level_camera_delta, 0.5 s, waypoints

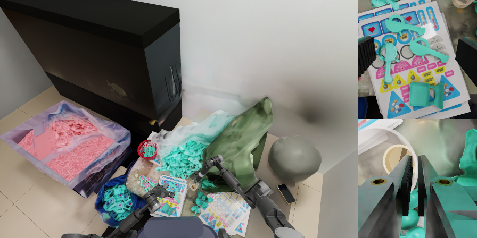R 89 1453 577, -22 97 1, 67 15 73, 5. L -116 1351 483, 27 88 40, 84 -1 -54, 74. Camera 1548, -3 76 65, 100 3 0

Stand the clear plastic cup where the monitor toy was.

R500525504500500500498 L485466527491494508501
